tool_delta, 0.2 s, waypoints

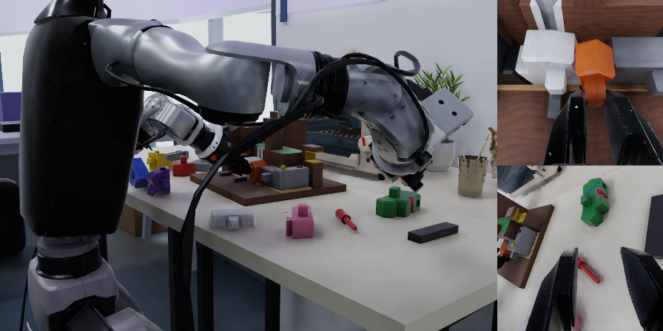R 200 129 660, 28 41 87, 62 62 -49, 32. L -6 192 964, 69 60 40, 50 1 -87, 14. Camera 236, 0 19 98, 100 0 0

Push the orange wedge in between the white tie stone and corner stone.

R500500500500500500501 L505500507499500500487
